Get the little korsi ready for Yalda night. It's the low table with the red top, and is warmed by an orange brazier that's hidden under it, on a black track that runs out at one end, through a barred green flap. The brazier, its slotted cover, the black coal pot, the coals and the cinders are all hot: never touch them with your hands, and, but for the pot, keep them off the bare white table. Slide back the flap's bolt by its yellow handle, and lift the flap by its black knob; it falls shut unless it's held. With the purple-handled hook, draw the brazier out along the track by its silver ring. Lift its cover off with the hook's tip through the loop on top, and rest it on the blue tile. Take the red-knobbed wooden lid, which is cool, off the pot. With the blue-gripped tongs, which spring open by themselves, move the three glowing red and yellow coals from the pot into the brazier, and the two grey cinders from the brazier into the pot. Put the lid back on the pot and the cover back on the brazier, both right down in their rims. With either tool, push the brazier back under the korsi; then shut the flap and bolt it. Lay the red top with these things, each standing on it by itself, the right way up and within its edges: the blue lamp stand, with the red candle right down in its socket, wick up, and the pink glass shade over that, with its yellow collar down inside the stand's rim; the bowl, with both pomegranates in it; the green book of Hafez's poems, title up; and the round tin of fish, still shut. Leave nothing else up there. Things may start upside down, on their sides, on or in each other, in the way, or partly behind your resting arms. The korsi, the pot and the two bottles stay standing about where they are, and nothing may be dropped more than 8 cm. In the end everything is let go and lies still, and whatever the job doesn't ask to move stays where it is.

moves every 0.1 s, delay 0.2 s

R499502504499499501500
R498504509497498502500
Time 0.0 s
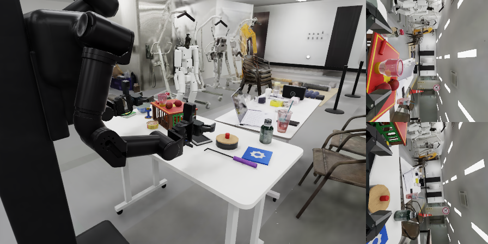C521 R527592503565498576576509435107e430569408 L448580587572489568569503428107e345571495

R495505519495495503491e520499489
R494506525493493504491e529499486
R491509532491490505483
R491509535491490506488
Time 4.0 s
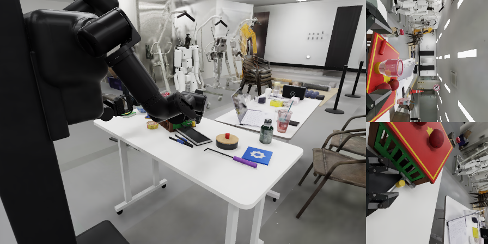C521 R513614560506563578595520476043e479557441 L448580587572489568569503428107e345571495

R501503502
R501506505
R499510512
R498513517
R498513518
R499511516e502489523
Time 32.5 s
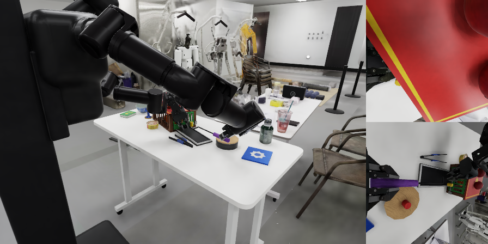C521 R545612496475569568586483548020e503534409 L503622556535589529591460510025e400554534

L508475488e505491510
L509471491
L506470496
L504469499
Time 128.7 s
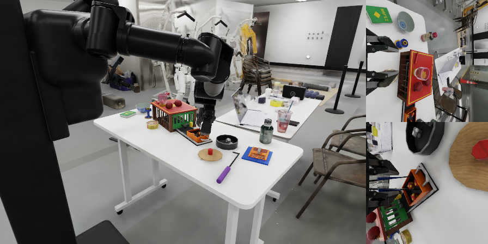C521 R524608526496575566401486509035e512515423 L422571585568557545555500416042e308497560

hold
hold
hold
hold
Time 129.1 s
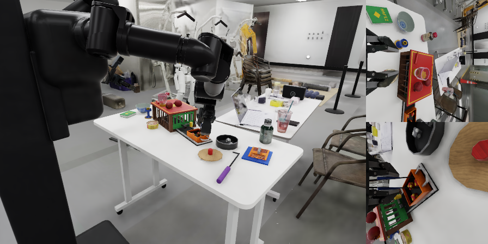C521 R524608526495575566401486509029e512514423 L422571585568557545555500416042e308497560

hold
R500496500
R500493500
R502485501
R502479501
R502475501
R502475501
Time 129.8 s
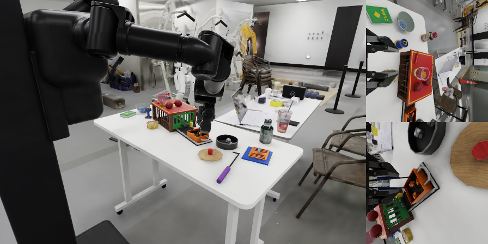C521 R524602526495575566401485509029e513512422 L422571585568557545555500416042e308497560

R503480501
R503486501
R502493500
R501497500
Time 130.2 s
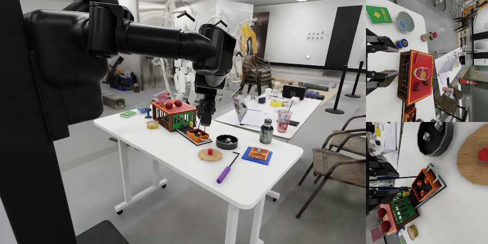C521 R524596526495575566401486509029e513509420 L422571585568557545555500416042e308497560

hold
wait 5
R499500500499502502500
R498500499498503503500
R495500498497506506500
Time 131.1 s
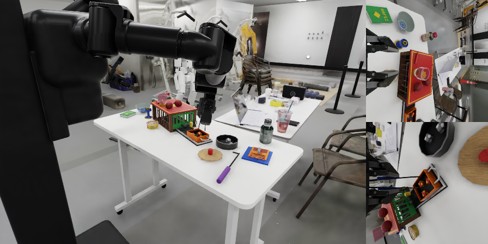C521 R524595525495575566402484511029e514508420 L422571585568557545555500416042e308497560

R492499497497509509500
R490500496496511512500
R488502494494512513500
R489502494494512513500
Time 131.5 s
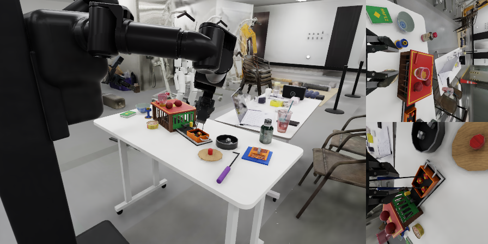C521 R521595524493577563407473523029e514508420 L422571585568557545555500416042e308497560

R489501495495512513500
R489502494495512513500
R489502493494512513500
R490502493494512513500
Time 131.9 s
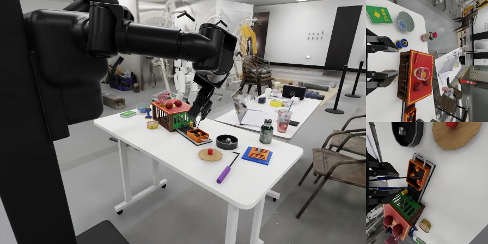C521 R516595522489580559419458542029e513509419 L422571585568557545555500416042e308497560

R490502493494513513500
R489505493494513513500
R489507493494512513500
R489508493494512513500
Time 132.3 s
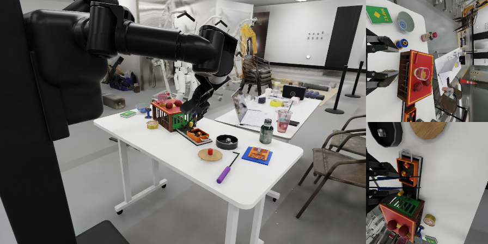C521 R511595520483582554438448559029e513511419 L422571585568557545555500416042e308497560

R490509493495513513500
R490510493495513513500
R489510492494513513500
R488509492494512513500
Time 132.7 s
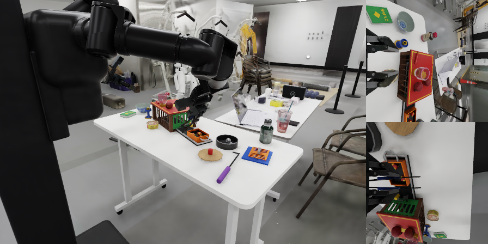C521 R506598517476582552464443574029e512514417 L422571585568557545555500416042e308497560

R488510492494512514500e496513493
R488510493494513514500e496513492
R488510493494513513500
R487510492494512513500
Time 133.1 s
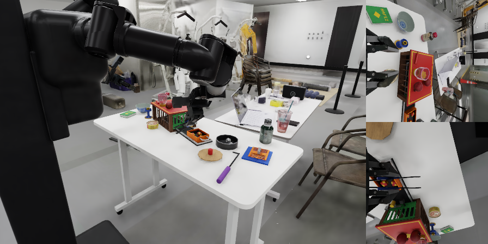C521 R502601515470581551487444582029e511517415 L422571585568557545555500416042e308497560

R487509492494512514500
R488510492494513514500
R488511492494513513500
R487512492494512513500
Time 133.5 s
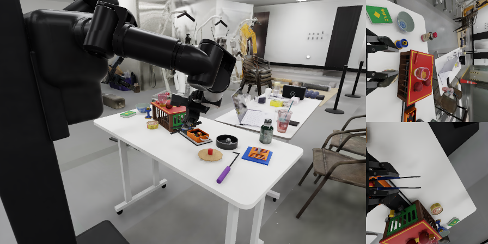C521 R497603513463578551513450586029e510520412 L422571585568557545555500416042e308497560

R487513492494512513500
R487515492494512513500
R487516492494512514500
R487516493494513514500
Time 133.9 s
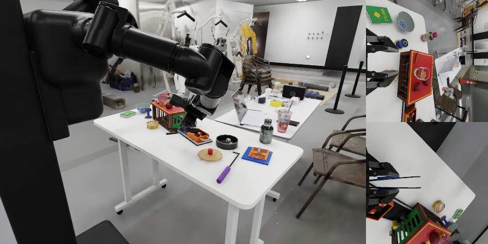C521 R492608510458575552537462585029e508523410 L422571585568557545555500416042e308497560

R488517493494513513500
R486517493494512513500
R486516493494512513500
R487517494494512513500
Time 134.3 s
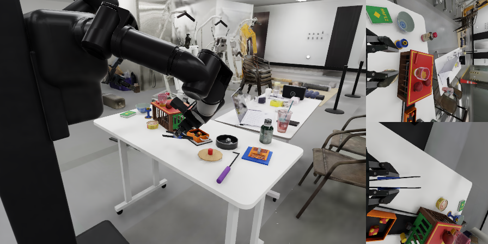C521 R488613508453570554558478578029e507526408 L422571585568557545555500416042e308497560

R488518494494512513500e491515495
R490519495496509509500e491515497
R492518496497506506500
R494515498498504505500
